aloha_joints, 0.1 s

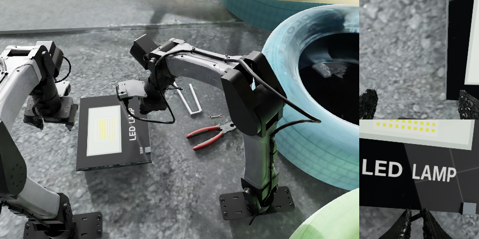R joints 37 106 82 -51 -17 -56, 292 19 112, 3 37 -93, 100 7 6, 14. L joints -6 85 71 -78 -8 0, 243 257 153, -1 14 -99, -13 -98 -14, 75. Camera -230 -11 850, 54 -8 -84, -14 -99 0
[-0.112, 1.487, 1.246, -1.358, -0.135, -0.002, 0.80, 0.646, 1.849, 1.431, -0.892, -0.291, -0.979, 0.15]

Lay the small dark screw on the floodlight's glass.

[-0.040, 1.398, 1.193, -1.339, -0.119, 0.116, 0.81, 0.674, 1.894, 1.590, -1.041, -0.296, -0.948, 0.00]
